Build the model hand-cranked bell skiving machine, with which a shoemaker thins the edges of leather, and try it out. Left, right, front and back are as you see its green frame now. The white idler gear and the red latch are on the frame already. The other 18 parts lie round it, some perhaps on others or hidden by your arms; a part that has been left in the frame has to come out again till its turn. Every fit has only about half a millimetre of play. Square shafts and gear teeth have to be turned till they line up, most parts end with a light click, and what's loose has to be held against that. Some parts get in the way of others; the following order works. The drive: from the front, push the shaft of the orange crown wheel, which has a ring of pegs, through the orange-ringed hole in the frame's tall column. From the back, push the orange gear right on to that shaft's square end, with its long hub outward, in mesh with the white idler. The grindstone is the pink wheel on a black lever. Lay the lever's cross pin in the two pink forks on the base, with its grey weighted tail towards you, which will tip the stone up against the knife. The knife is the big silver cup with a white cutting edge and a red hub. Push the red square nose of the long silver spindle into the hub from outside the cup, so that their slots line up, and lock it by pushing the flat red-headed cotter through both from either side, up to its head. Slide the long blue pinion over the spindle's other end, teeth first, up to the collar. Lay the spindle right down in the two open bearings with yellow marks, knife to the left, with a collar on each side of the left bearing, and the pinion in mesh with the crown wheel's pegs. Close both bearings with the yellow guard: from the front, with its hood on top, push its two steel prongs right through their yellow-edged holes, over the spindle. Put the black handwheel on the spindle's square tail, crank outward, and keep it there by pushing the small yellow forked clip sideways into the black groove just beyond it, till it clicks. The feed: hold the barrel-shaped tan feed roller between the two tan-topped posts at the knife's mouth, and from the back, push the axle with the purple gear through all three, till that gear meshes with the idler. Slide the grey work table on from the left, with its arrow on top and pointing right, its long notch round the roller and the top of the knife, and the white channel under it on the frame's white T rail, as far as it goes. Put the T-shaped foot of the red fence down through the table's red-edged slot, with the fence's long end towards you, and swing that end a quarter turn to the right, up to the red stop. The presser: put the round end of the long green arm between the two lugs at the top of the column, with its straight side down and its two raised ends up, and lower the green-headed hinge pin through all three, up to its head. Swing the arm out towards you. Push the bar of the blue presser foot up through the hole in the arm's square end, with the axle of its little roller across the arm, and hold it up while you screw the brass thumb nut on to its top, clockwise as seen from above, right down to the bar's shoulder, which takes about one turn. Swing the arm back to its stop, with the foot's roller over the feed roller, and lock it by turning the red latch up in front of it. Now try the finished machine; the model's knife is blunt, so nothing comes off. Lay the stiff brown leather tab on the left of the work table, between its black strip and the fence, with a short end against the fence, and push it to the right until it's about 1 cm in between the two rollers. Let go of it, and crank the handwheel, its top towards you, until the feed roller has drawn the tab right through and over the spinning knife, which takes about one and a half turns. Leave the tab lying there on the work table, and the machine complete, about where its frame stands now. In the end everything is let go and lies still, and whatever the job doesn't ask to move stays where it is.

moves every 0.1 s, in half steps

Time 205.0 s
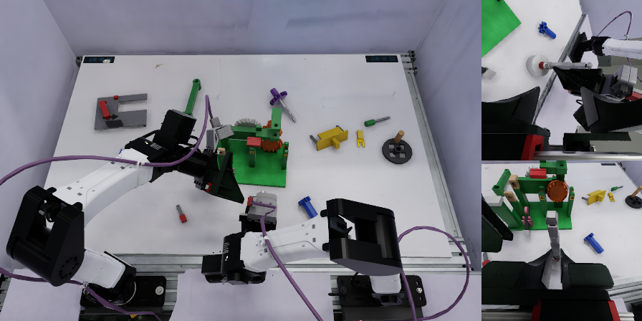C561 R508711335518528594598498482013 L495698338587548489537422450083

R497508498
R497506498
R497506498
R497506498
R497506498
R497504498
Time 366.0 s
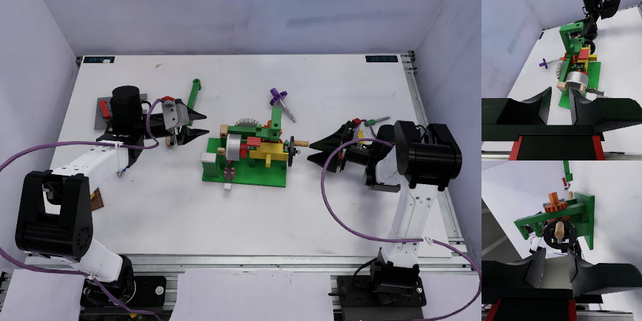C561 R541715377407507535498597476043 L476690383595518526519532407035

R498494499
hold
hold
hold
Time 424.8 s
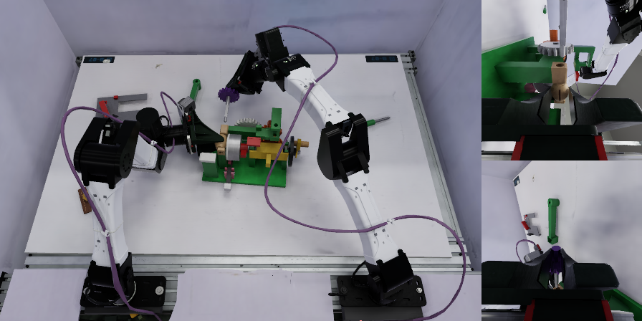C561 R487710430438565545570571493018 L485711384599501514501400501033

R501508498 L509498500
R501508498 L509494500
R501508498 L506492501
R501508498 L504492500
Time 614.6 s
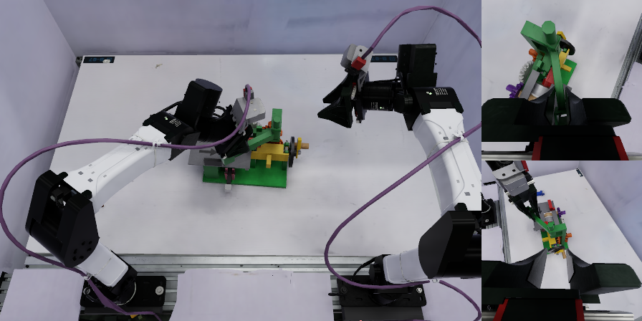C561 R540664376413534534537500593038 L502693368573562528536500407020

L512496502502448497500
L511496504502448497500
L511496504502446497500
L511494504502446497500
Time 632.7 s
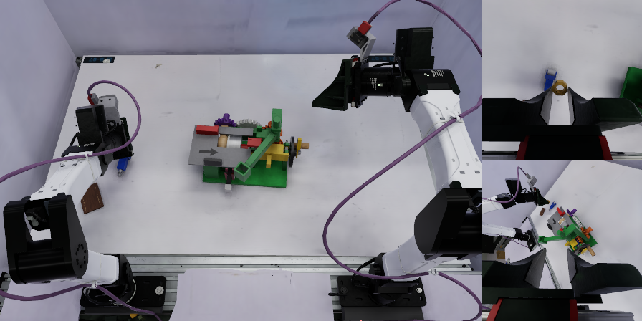C561 R537661379413536533549558565043 L417714386498570571599493510030

R489490508471510507505 L531416563532500500490
R489490508470510508505 L535416561532498500490
R487488507466512511500 L549410564533500498490
R488490505473510508500 L540414559531500499490
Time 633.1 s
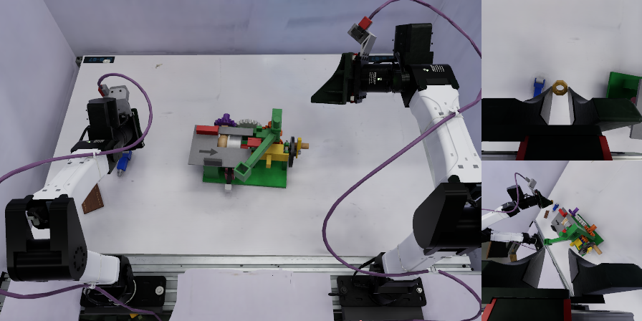C561 R537660380413536533549567555047 L426709391503565576599490504030

R488488505470510508500 L538412558532500495490
R487486507470510508500 L539414554532498495490
R488486509467512509500 L555410554533500494490
R487490507473510508500 L544416548531500494490
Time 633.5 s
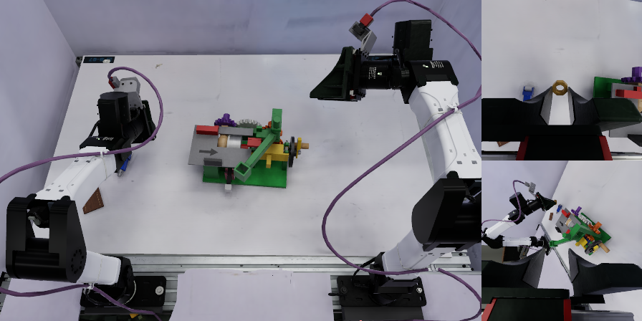C561 R536659381413536533548576544047 L435703395509558581599486498030

R487490507471510507505 L544412548532500493490
R486488508470512508505 L543410547531498490490
R487486511467512509500 L559404547534500489490
R489490508473510508500 L549410544530500492490
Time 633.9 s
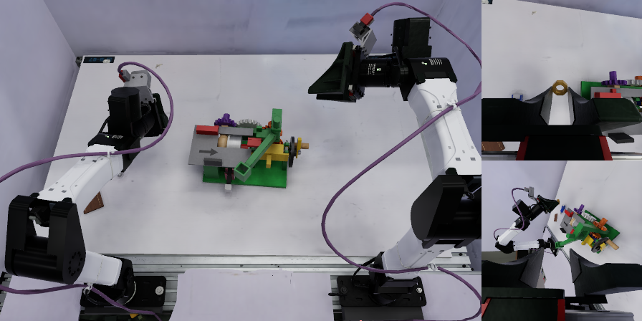C561 R535657381413536533547582532051 L444698397516552584598482493030

R488490509471510507500 L549408539531498490490
R487488511470512508500 L548408536530498487490
R486486513466512508500 L561402534531500485490
R488490509473510508500 L548410534528500486490
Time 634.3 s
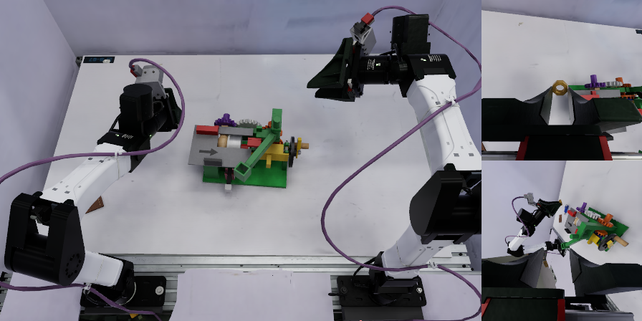C561 R535656383413537532544588520051 L455692398522545586597478486030

R487490511471510507505 L547406531528498486490
R488490509471512507505 L548404529529498484490
R488488514467512509500 L564398525530502483490
R489492512474510506500 L553406525528500483490
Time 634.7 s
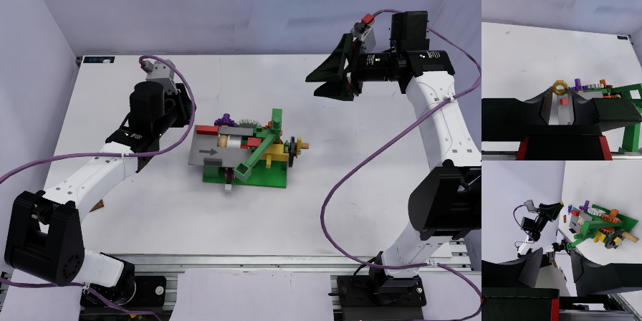C561 R534655384413537532541591507056 L464686399529539587594474480030

R489490512471510507500 L549404523529500482490
R489490512470512508500 L549402518527498481490
R488488514466512508500 L563394515528500479490
R487490511473510508500 L550402517527500481490
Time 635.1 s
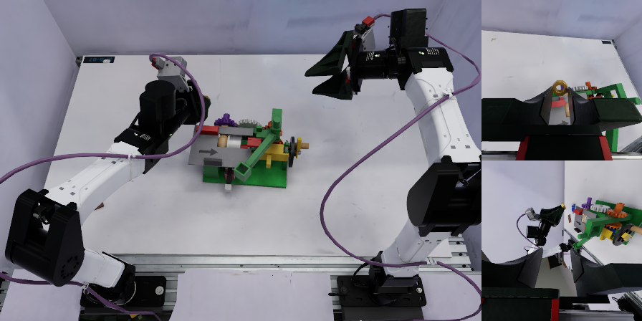C561 R534654386413537532537593494056 L474681398536532587591469474030

R488490514473510508500 L549398514526500478490
R488492514471512507500 L547400510524498477490
R487490515467512509500 L562394505525502475490
R488492514474510506500 L552400506523500479490
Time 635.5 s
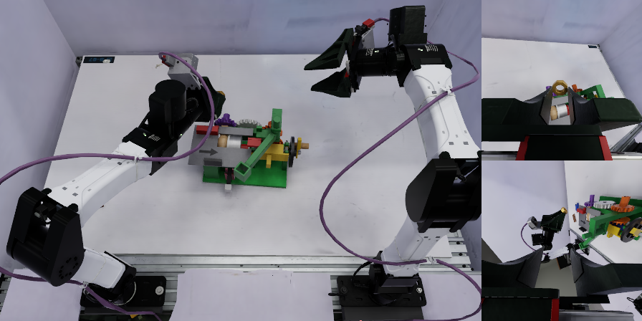C561 R533653388413537532533593481056 L484675396543526587587464467030

R488492514471510507500 L547398506524500477490
R488490514469512506500 L545398505524500474490
R487488518466514508500 L558392498525502473490
R488492514474510506500 L546400500523500476490
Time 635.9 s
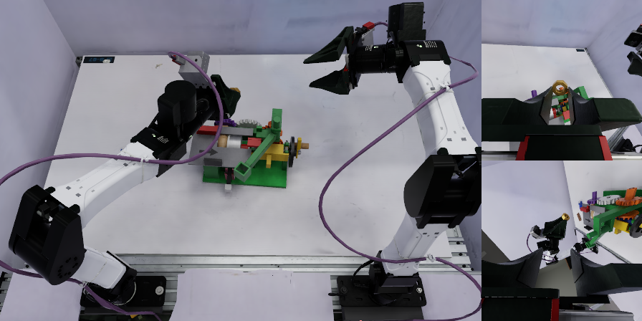C561 R533652390413538532528591468056 L494669393549519585583459461030

R488494514471510507500 L547396499522500473490
R488494516470512508500 L546392496520500472490
R487492518466512508500 L558386491522502469490
R489494515473510508500 L544398495519500474490
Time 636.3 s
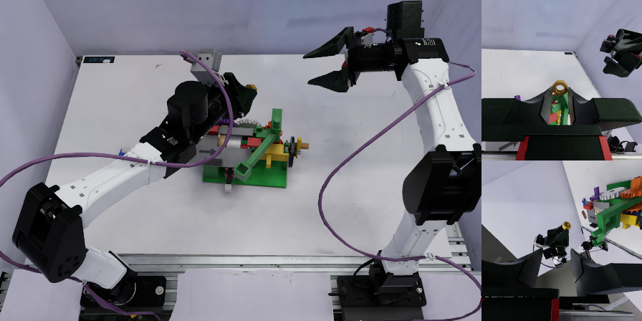C561 R532651392413538531522587456056 L503662389555512582577454455030

R488492516471510507500 L544398499520500472490
R489494515471512507500 L543400506517500473490
R488494516471512507500 L550398505518500471490
R488496514474510506500 L544402504517500473490
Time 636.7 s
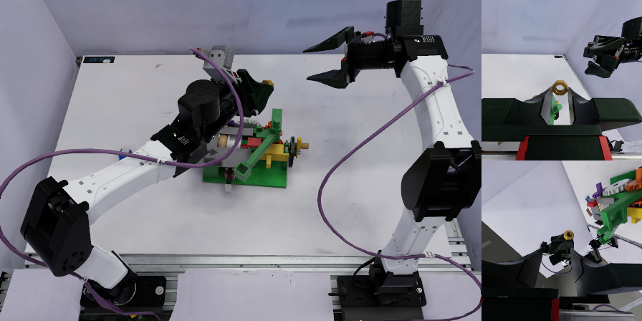C561 R532650394413538531517582446056 L512657388560506580571450450030

R489498512479508504500 L534410512515498477490
R490498510482506504500 L522418522513496480490
R491498509486504501500 L518422529513494482490
R491496509488504500500 L514428524513494482490
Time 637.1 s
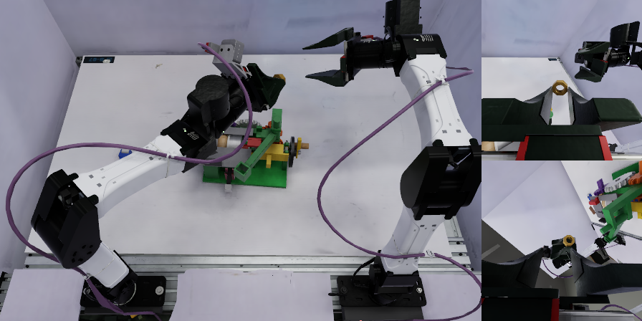C561 R532650395413538531513579440056 L517654389562502579568448448030

R490498506490504501500 L512432520512494484490
R491500504490504501500 L511432518513494485490
R491500504491502500500 L508430518513494485490
R491500504494502499500 L504432521513494485490
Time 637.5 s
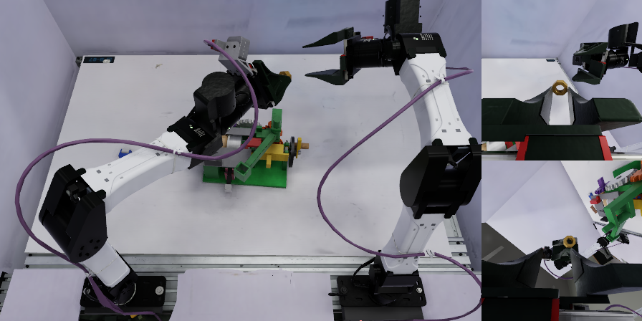C561 R531649395413539531512577437056 L520653390562501578567447448030

R492500502 L501436523512492486490
R495502502 L495436520512492486490
L493436517512492486490
L490436513512492486490
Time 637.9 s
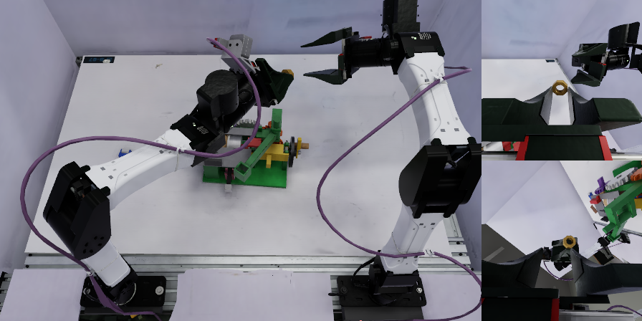C561 R531649396413539531512576436056 L522653391562501578566447448030

L490436513512492486490
L490436513512492486490
L490436513511492488490
L489442512511494488490
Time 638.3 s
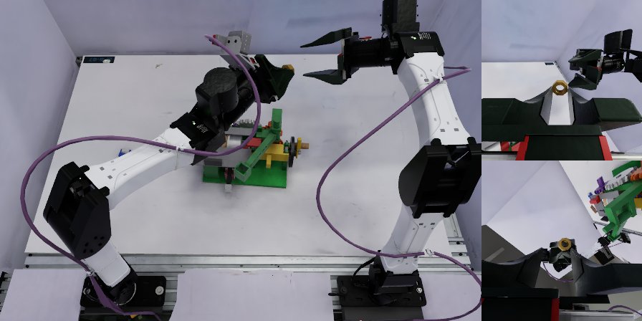C561 R530650396414540531512576436056 L521648392561497579565446447030

L491460509507494492490
L493486505
L495500502
L495502502
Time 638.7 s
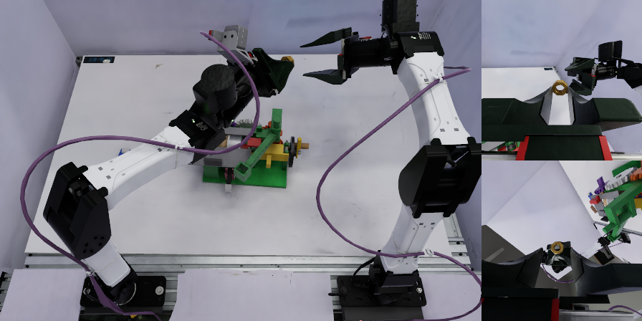C561 R530650396414540531512576436056 L521645393560493580565446447030

L497502501
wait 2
R492498498
R484496496
R484496496
R488496498
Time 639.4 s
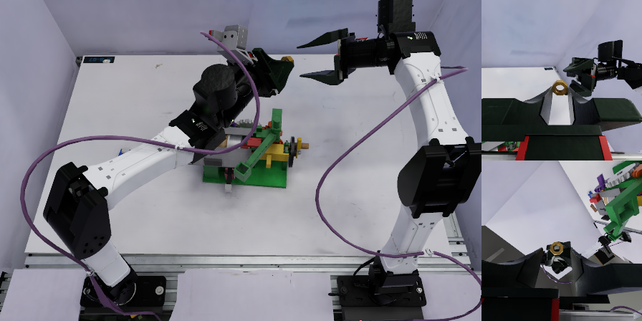C561 R528650395413540529513574434056 L521645393559493580565446447030

R496496500
R502496501
R502496501505502498500
R502494501505502498500
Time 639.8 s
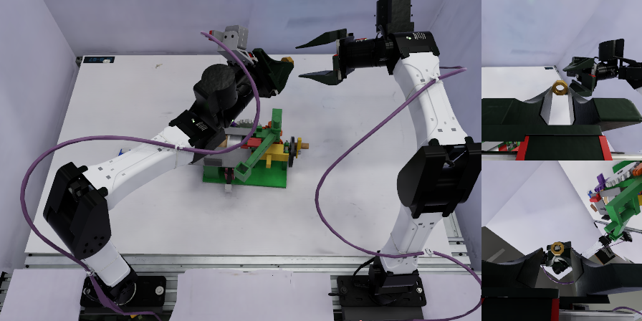C561 R528650395414541529512574434056 L521646393560494580566446447030

R494494499508500498500
R484494496508498498500 L498496499
R476494493507496499500
R473494492505496498500 L498496499
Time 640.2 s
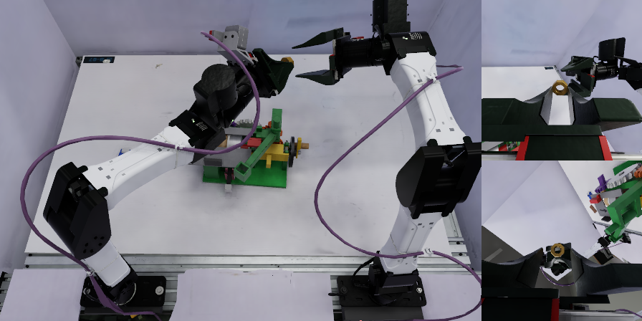C561 R526650395414541529514575436056 L521646393560494580566446447030

R477494492
R482494495 L499496497
R485494494
R485494494
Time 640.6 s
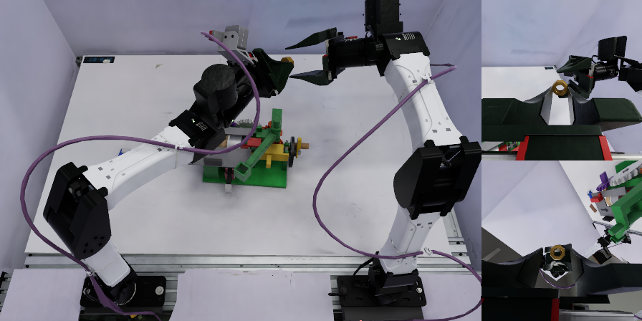C561 R522650395414541528515575436056 L521646393560494580566446447030

R484494491
R489492491
R495490493
R500486491506502501500
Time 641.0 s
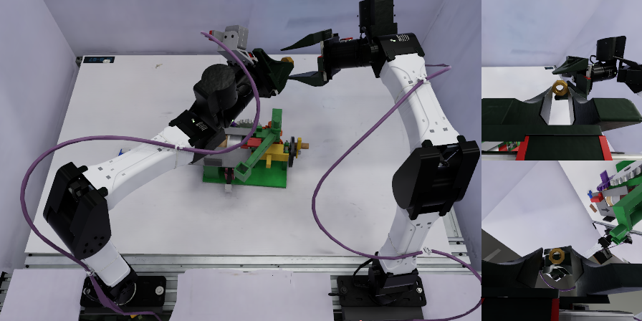C561 R520651395414542528515575435056 L521645393560494580566446447030

R502486492506502501500
R503488490
R501484489506500501500
R501484489506500501460
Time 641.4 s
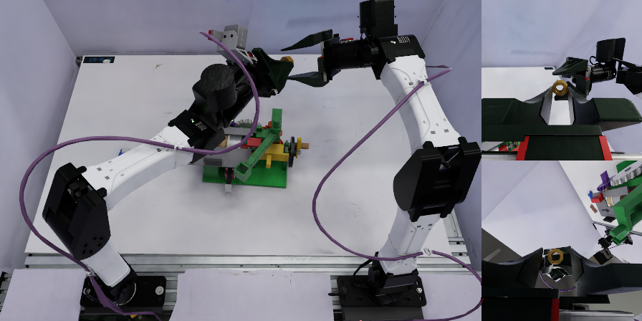C561 R520650394414541529515576436051 L521645393560494580565446447030

R501488494504500500460
R501496498502500501460
R502502501500500500471 L501508503
R502502501500498500471 L501508503
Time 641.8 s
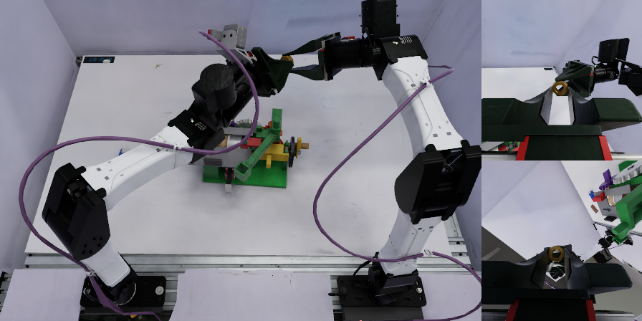C561 R520649394414541530514576437030 L520644393559493580565446447030

R500502500500498500471 L502506501
L502506501
L502508501
L501506503
L502506501
L502506501
L502506501
L501506503
L502506501
L502506501
L502506501
L501506503
L502506501
L502506501
L502506501
L501506503
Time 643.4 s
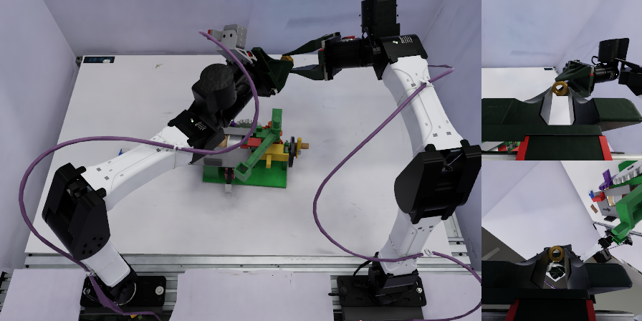C561 R520649394414541530515576437030 L520644393559493580565445447030

L502506501
L502506501
L502506501
L501504503
L502504501
L502504501
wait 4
L502502501500500500523
L502502501500500500523
L500502500500500500522
hold
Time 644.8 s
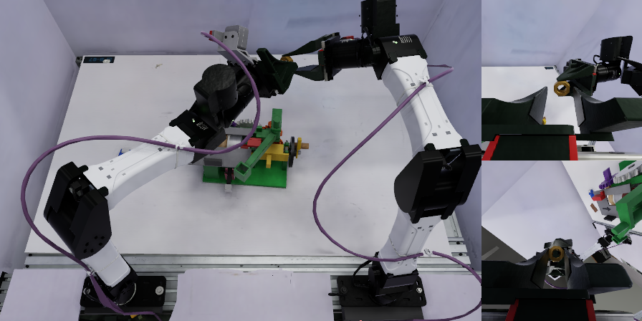C561 R520649393413540529515577438030 L521646393559495580566446448052

L495494497
L493496496
L494498494
R501500503 L493498492500500500500
R501500503 L494498490
L493498492
L493500492
L492498493
L488494489
L482490483
L471478470
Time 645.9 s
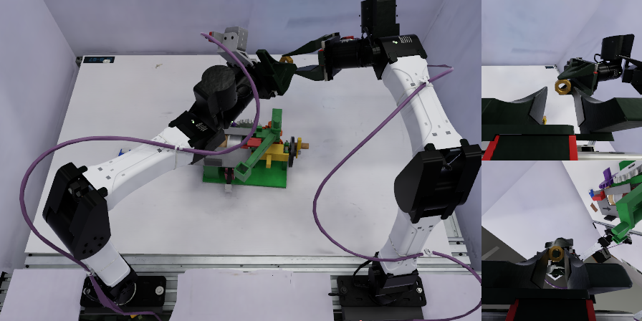C561 R520649393413540529515577438030 L520646393559495580566446448052

L461464460
L446472458501498503500
L434486463498494508500
L436528492493492521500
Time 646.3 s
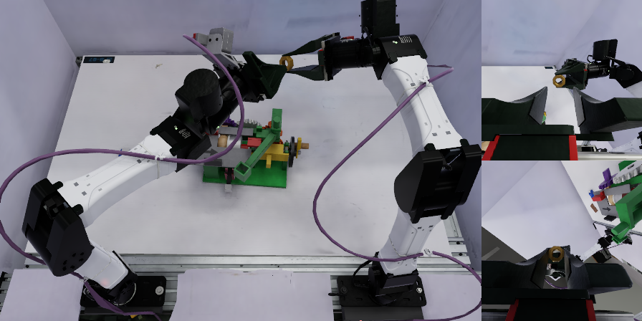C561 R520649394413541529515576437030 L513641386559494580566446448052

L443562523487488532500
L453578543485488535500
R497504494505496498490 L455592551481488538500
R493506487512492495490 L461590554481490538500
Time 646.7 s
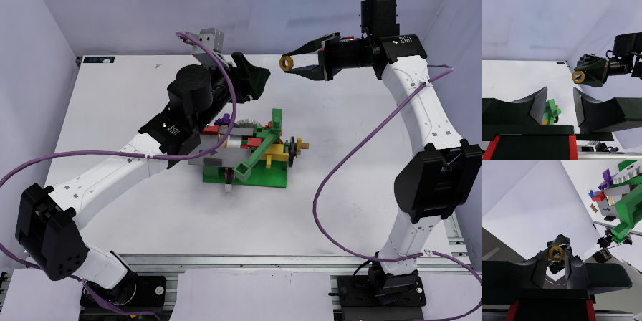C561 R520649394413541529515576437030 L505649391553507584576452456052

R493510484515488494490 L461582554484490537500
R489514475523482492490 L458572554484492537500
R484520468528476491490 L455566551483492534500
R484522463528474491490 L455562548484494532500
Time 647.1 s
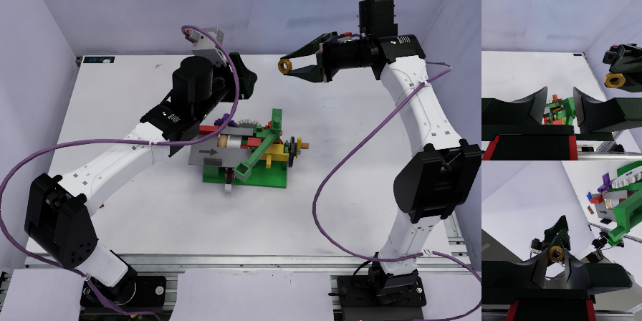C561 R519650392413541528521581445030 L498661399545523586585461465052

R484526459529472489490 L451566546481494533500
R485526457531470490490 L449572542479496534500
R484526454530470492490 L449568538480498532500
R485526453530470492490 L444568535478498531500
